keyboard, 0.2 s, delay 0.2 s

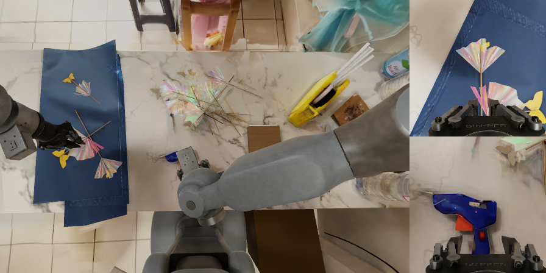R -20 692 2, -8 98 19, 93 1 37, 60. L -363 617 67, 7 99 -13, -85 -1 -52, 16. Camera 720, 3 99 15, 100 -3 0

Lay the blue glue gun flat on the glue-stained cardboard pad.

R> a1 s1
